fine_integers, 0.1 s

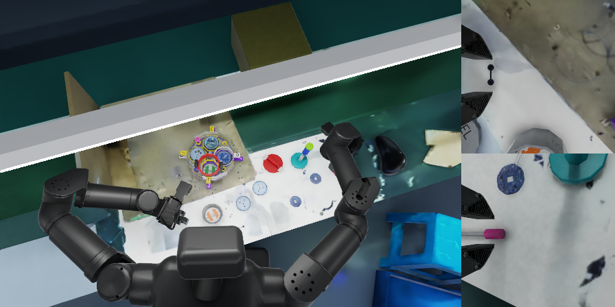R 476 -504 51, -18 -11 -98, 56 -83 -1, 34. L 214 172 29, 0 0 -100, -35 -94 0, 45. Camera 76 -48 1329, 32 1 -95, 6 -100 1
47600,-50364,5066,29342,9081,-3113,3437,21400,17208,2856,-30879,5596,-1,4525

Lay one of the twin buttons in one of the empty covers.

47593,-50381,5067,29342,9081,-3111,3462,21477,17388,1597,-30877,5622,-46,4622
